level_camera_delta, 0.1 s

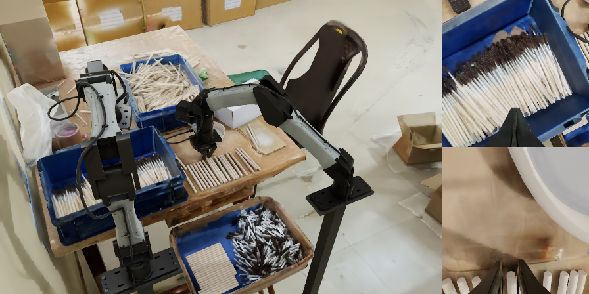R -57 968 1029, 0 100 0, 91 0 41, 15. L -293 710 857, 0 91 40, 100 0 -1, 0. Camera 981, 0 67 74, 100 0 0

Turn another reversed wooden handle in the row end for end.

R504494497500500499499 L500500500500500500500
